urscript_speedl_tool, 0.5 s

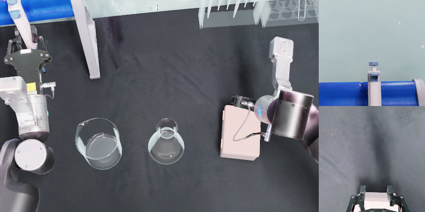R 205 949 374, -12 89 45, 97 20 -15, 41. L -272 773 455, -14 -14 98, 99 0 14, 24. Camera 1005, 0 93 36, 100 0 0

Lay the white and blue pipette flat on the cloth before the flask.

speedl(in_tool([-0.010, 0.005, -0.006, -0.01, 0.00, 0.08]), a=5) # right
rq_move(101) # right
speedl(in_tool([0.007, -0.001, -0.027, 0.00, 0.00, 0.00]), a=5) # left
rq_move(217) # left
